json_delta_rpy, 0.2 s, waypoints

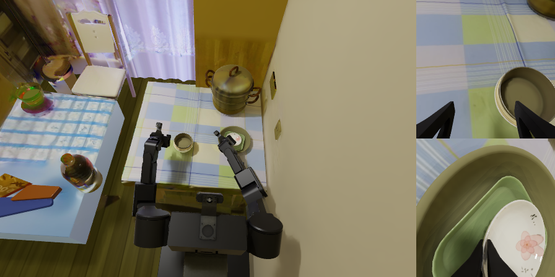R 635 -104 27, 64 -16 -75, 49 -68 55, 3. L 561 274 171, 78 -18 -60, -17 -98 8, 59. Camera -175 12 1317, 54 1 -84, 6 -100 3

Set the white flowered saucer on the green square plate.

{"right": {"position": {"x": -0.1, "y": 0.2, "z": -0.1}, "grip": 0.00}, "left": {"position": {"x": 0.2, "y": 0.0, "z": 0.0}, "grip": 0.60}}
